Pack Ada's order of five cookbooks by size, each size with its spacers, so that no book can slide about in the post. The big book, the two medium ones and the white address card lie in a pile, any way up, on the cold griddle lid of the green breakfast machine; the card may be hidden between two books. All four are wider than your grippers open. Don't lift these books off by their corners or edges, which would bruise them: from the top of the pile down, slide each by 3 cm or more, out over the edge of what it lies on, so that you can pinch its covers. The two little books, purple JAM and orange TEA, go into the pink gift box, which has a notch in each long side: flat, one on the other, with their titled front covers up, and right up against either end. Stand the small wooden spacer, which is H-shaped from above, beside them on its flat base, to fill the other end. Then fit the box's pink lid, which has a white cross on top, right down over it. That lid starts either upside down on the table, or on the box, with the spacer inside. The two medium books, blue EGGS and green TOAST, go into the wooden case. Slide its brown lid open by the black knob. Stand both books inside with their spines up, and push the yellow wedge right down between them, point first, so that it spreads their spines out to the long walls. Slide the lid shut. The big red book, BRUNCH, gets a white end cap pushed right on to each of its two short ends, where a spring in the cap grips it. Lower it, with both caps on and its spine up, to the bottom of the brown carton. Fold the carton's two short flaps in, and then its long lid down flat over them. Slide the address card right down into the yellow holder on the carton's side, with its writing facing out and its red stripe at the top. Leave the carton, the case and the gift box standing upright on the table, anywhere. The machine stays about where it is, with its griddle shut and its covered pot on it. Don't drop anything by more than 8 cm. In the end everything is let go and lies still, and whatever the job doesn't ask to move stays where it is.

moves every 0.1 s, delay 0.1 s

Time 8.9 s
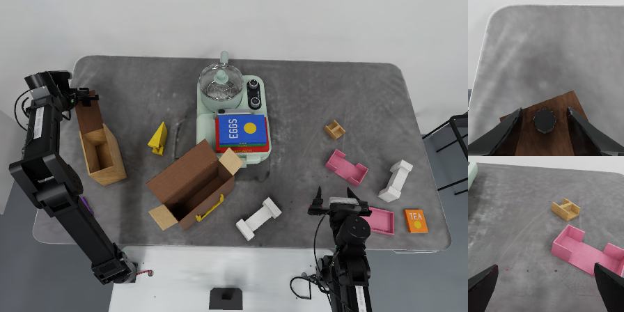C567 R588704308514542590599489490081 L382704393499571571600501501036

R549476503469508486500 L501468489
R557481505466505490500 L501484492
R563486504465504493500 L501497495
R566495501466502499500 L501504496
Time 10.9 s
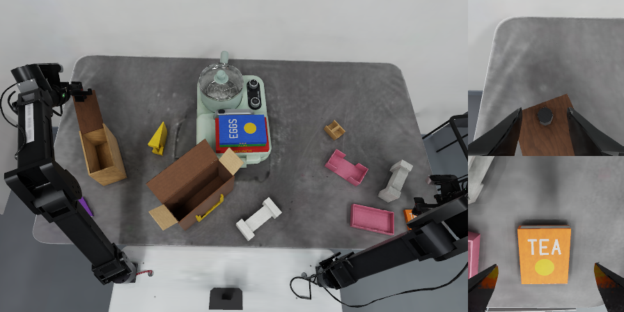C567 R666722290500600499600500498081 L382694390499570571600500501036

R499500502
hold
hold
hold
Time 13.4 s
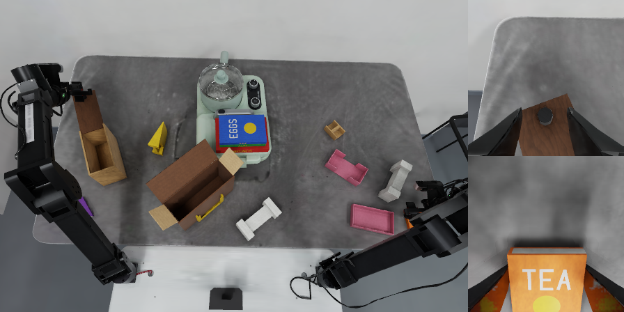C567 R665737290499600500600501499060 L382694390499570571600500501036

R500488500
R500476500
R495458501500498500490
R489447502501495499490
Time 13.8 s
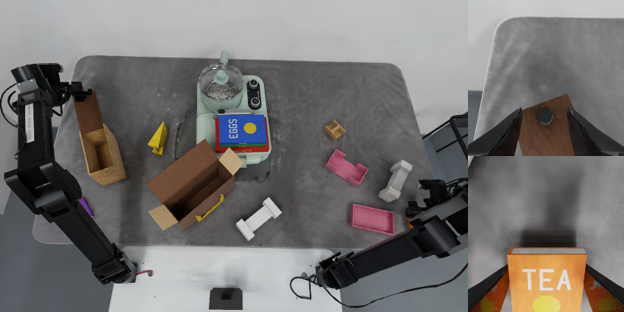C567 R665732290499600500600501499060 L382694390499570571600500501036

R473451516502487499490
R461460531503479499490
R452473544504474499490
R451481548505472498490
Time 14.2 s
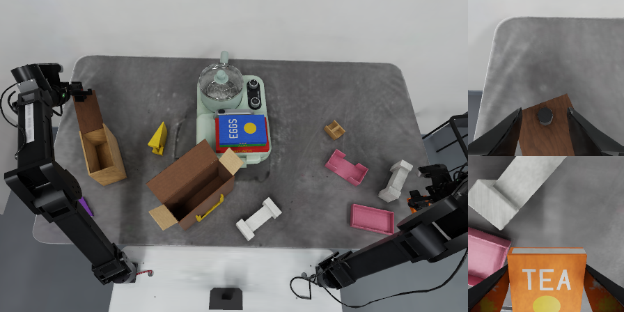C567 R655715299501600503598498518060 L382694390499570571600500501036

R448490547505472498490
R447495546505473497490
R445500544506473497490
R445504543507474497490
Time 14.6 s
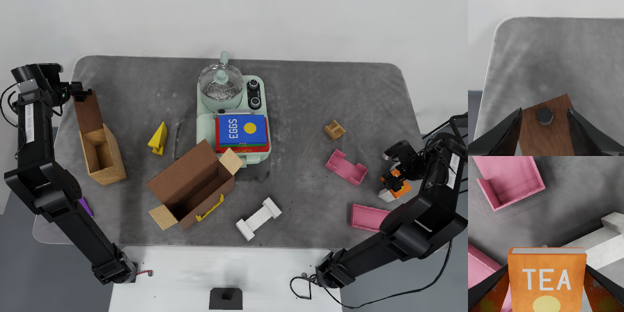C567 R635712318501600509585494552060 L382694390499570571600500501036

R448511536506477498490
R452516532506479498490
R469520521505486498490
R484522514504492499490
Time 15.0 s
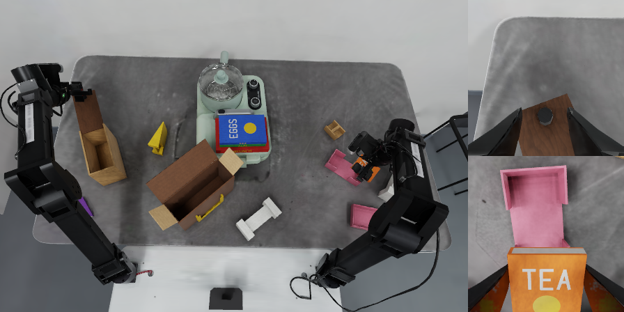C567 R616718331499599515566489574060 L382694390499570571600500501036

R497513507502498499490
R500504504
R501499502
R501499502
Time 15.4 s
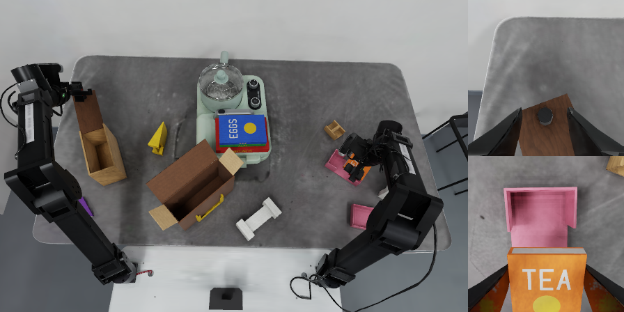C567 R613722334499598517563487577060 L382694390499570571600500501036

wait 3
R501504501
R501510502501499499490
R500513501
R500512501
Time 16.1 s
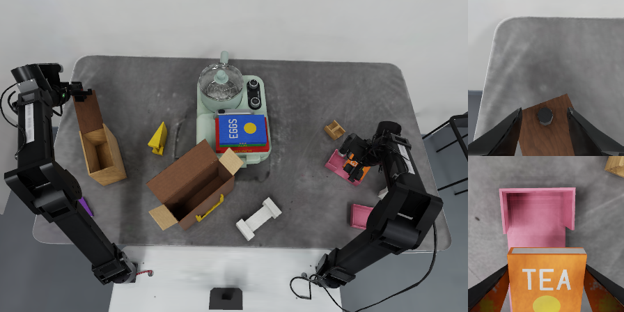C567 R614724334500598519562486577060 L382694390499570571600500501036

R501507499
R501503497
R501502495
R502500495
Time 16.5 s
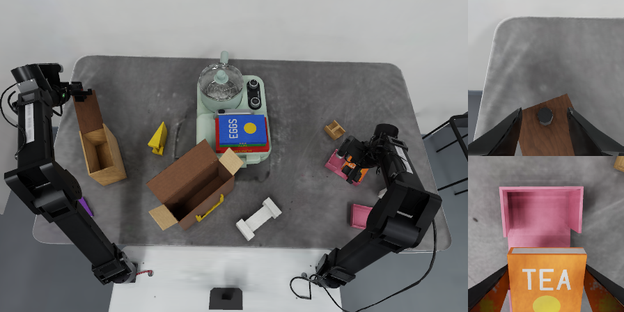C567 R613727334499598518562486577060 L382694390499570571600500501036

R502501497498500499490
R501502498495500499490
R501504498493500499490
R500505497492500499490
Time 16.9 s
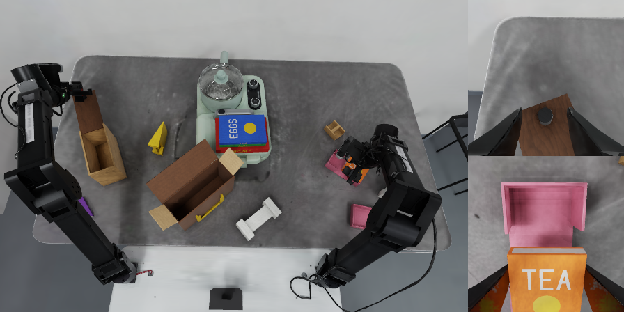C567 R614727333500599515562488578060 L382694390499570571600500501036

R500504497492500499490
R501504497491500499490
R501504497491500499490
R500505496491500499490
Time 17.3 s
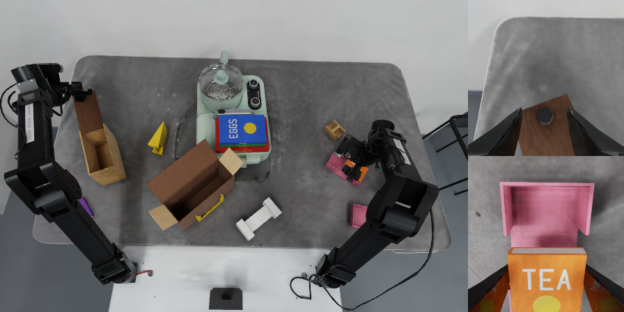C567 R614729333500600506561495579060 L382694390499570571600500501036

R500510496494500499490
R501516497497501499490
R501517498
R501515499
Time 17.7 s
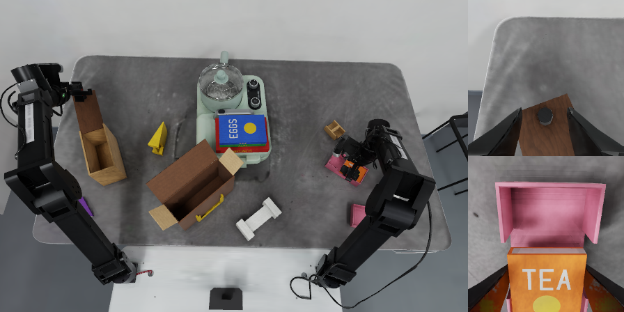C567 R614733333500600501561499580060 L382694390499570571600500501036

R501508499
R500504499
R500502498
R500502497
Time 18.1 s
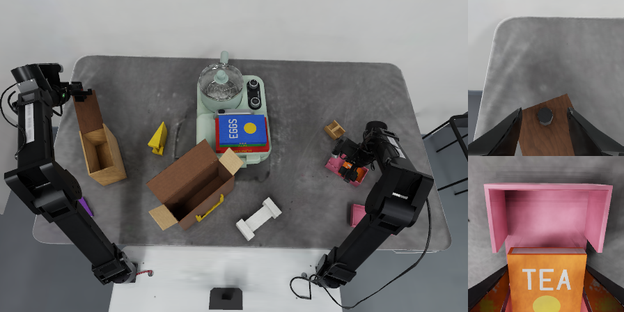C567 R614736333500600501561499579060 L382694390499570571600500501036

R501502497
R501502497
R500501498
hold
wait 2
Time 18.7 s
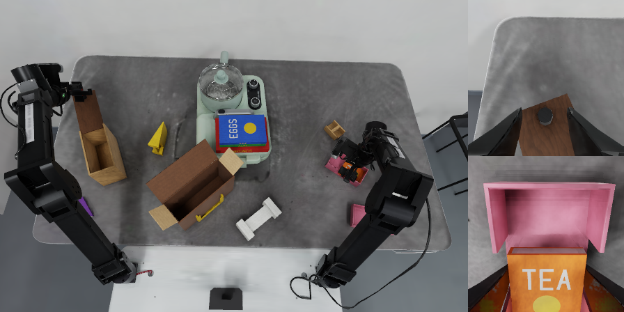C567 R614736333501600501561499579060 L382694390499570571600500501036

R500501499499500500514 L496498489499498500540
R500500499499500500514 L492496478498496500540
R500489499500500500511 L487492460497493500530
R500476501 L484488448497491500511
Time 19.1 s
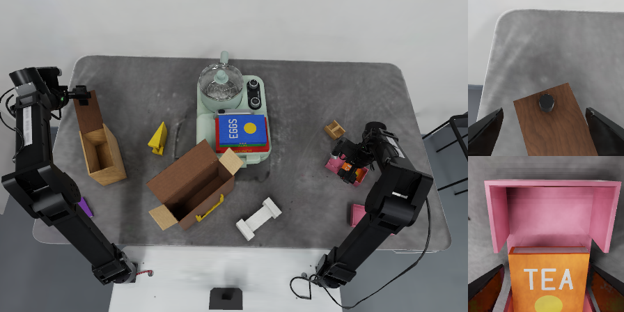C567 R614736332501600499561500579071 L381694385498572569600499503073

R500468502 L485489438496489500500
R500467501 L489491434496489500500
R500480500 L494495432495489500500
R500491499 L498497432495489500500
